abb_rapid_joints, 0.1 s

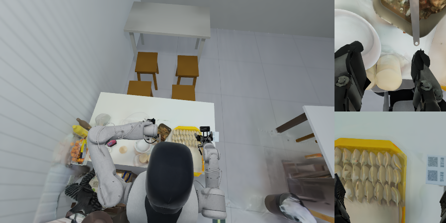R joints -88 -73 92 -126 -74 1 65, 461 -258 217, 81 9 -58, 13 -99 3, 120. L joints -16 -56 28 -103 -55 57 -25, 402 133 171, 13 -1 -99, 8 -100 2, 52. Camera 30 -1 1364, 46 3 -89, 10 -99 2
T_ROB_R: MoveAbsJ [-88.1,-73.4,91.6,-126.2,-74.4,0.9,64.6], vmax, fine, tool0;
T_ROB_R: g_MoveTo 120.2;
T_ROB_L: MoveAbsJ [-16.3,-56.4,27.7,-103.2,-54.8,57.0,-25.4], vmax, fine, tool0;
T_ROB_L: g_MoveTo 52.5;

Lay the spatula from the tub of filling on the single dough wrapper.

T_ROB_L: MoveAbsJ [-16.9,-61.1,31.2,-103.2,-66.1,57.3,-13.3], vmax, fine, tool0;
T_ROB_L: g_MoveTo 49.2;
